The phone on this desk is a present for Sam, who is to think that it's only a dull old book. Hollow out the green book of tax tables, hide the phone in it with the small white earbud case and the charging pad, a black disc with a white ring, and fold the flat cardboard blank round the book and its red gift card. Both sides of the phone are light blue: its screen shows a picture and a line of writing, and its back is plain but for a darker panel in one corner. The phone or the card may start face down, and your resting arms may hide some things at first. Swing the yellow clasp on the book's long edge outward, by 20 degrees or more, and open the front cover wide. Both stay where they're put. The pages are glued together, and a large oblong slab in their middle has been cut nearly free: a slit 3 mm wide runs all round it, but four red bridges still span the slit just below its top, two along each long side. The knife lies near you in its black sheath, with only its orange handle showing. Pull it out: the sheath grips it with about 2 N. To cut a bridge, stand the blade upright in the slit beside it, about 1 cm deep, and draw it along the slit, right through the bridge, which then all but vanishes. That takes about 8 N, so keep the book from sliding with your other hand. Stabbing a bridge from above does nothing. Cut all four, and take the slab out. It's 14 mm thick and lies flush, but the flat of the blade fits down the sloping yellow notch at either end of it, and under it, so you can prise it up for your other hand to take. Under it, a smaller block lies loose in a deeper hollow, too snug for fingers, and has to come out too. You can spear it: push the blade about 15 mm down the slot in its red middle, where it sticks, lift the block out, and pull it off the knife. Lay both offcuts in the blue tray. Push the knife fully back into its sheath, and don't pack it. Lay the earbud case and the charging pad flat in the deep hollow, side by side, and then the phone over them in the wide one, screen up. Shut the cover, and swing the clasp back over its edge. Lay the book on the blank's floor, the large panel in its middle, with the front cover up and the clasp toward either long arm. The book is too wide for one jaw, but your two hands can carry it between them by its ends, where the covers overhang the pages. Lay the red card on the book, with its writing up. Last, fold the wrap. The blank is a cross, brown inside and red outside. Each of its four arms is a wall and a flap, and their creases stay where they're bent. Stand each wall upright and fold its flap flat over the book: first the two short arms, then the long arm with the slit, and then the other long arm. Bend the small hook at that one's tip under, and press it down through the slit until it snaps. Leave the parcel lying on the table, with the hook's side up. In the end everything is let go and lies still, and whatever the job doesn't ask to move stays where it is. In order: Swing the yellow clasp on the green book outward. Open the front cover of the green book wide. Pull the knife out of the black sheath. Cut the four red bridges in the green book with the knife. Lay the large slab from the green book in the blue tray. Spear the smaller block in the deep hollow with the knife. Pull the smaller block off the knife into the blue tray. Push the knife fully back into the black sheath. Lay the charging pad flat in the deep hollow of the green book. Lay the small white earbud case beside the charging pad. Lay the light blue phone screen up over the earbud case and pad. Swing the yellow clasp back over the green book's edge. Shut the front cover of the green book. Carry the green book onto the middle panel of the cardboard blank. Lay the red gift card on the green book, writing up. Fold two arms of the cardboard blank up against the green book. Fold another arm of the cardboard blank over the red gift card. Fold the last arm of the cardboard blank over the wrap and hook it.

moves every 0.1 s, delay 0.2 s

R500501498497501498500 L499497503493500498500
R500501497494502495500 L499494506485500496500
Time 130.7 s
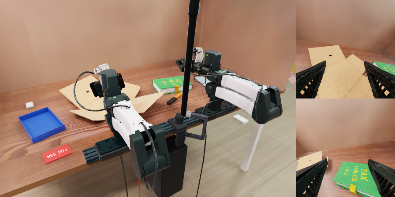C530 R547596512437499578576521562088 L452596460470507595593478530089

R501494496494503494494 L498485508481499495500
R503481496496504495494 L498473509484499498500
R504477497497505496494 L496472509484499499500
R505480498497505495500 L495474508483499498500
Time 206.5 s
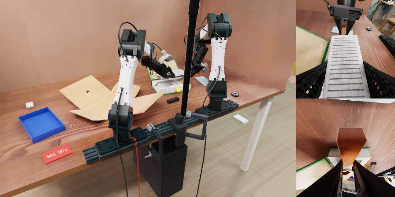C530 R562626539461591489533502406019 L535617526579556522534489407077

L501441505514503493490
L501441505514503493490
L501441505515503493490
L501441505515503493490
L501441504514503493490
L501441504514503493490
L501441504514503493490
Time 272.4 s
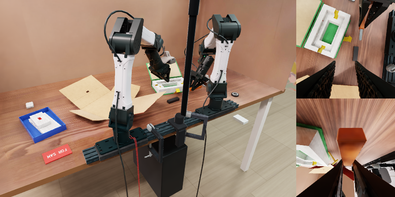C530 R560629502452584473552502414019 L525613495538589523560495420042

L519517495497504506500
L509523501498501505500
L503527504499499504500
L504531504498500504500
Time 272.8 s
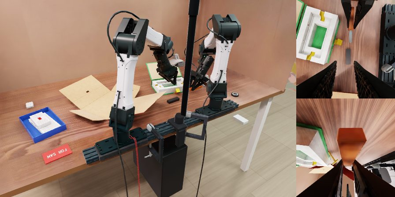C530 R560629502452584473552502414019 L533615491537591519553496415039

L501535499496499505500
L498537498495499505500
L496534498496498505500
L495532499496498504500
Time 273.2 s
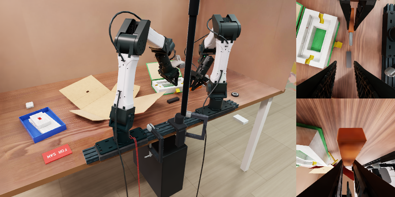C530 R560629502452584473552502414019 L536618492538590520552497415039

L495531498496498504500
L495532498496499505500
L495531498496499505500
L495529498496498504500
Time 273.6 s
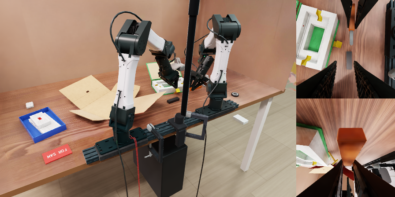C530 R560629502452584473552502414019 L535621493538590521552498415039

L495526498496498504500
L495523498496499504500
L496522499496499504500
L496522499496499504500
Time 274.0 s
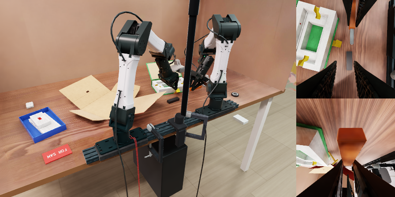C530 R560629502452584473552502414019 L535622492538590520552498415039

L496522499496499504500
L496521499496498504500
L496521499496499504500
L496517499497499504500
L497513500498499503500
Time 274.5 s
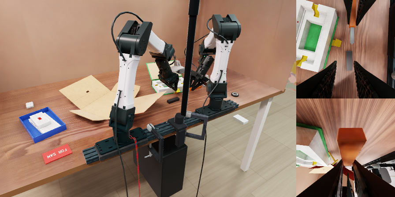C530 R560629502452584473552502414019 L535625492536591519552497415039

L497512500498499503500
L497512500498499503500
L497512500498499503500
L497512500498499503500
L497512500498499502500
L498509500
L498505500
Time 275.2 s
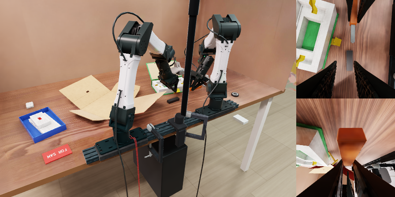C530 R560629502452584473552502414019 L535627492535592518553496415039

L498503500
L499503500
L499504500
L498503500
L498503500
L498503500
L499503500
L499503500
R500507500 L499514496500498501505
R500512501500499499490 L500523492500498501505
R500514499 L499528487498498502500
